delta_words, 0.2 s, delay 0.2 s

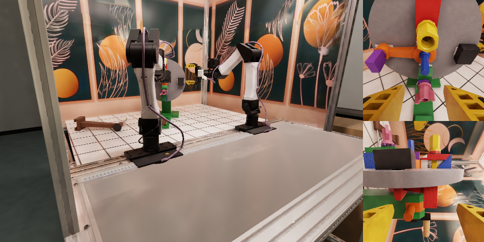R 32 46 1296, -97 0 -24, 0 -100 -1, 79. L -107 66 1127, 2 26 97, 100 -2 -1, 47. Camera 328, 0 26 96, 100 0 0

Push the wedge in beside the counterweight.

R left 8 down 16 away 1 tipaway 0 open 1 L right 0 open 1
